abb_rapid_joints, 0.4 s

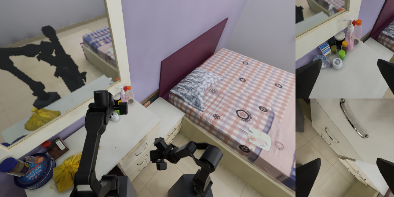R joints 45 101 24 16 0 -52, 214 -15 -58, 35 36 -87, 92 4 39, 86. L joints 0 71 75 -44 -1 0, 358 233 289, 77 2 -64, 2 -100 -1, 86. Camera -97 46 885, 64 -1 -77, -2 -100 0
T_ROB_R: MoveAbsJ [45.0,100.5,24.1,16.4,-0.1,-51.5], vmax, fine, tool0;
T_ROB_R: g_MoveTo 86.0;
T_ROB_L: MoveAbsJ [0.0,70.7,75.0,-43.8,-0.8,-0.3], vmax, fine, tool0;
T_ROB_L: g_MoveTo 86.0;

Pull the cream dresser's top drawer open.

T_ROB_R: MoveAbsJ [46.0,101.3,22.8,18.3,-0.1,-53.1], vmax, fine, tool0;
